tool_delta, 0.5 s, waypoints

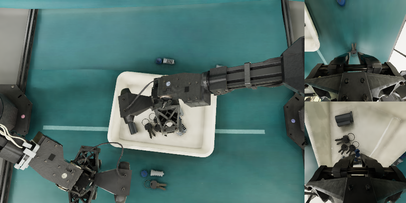R 27 783 206, 2 100 0, -15 0 99, 17. L -177 777 19, 0 100 0, -11 0 -99, 27. Camera 797, -2 96 29, 100 2 0

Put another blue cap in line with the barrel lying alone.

R486503441500499501494 L505494475500500496499
